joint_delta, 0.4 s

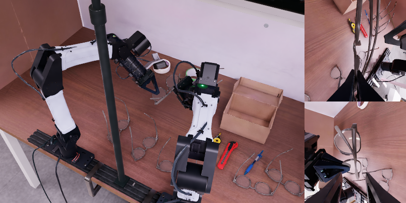R joints 16 70 61 -37 -36 41, 287 -59 269, 37 73 -57, 3 -62 -78, 37. L joints -23 87 76 -53 39 -1, 282 22 235, 8 -71 -70, -53 -63 57, 4. Camera -430 -374 1021, 60 35 -72, 50 -87 0

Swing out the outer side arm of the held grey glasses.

R544488450564550539499 L514499488512504406496
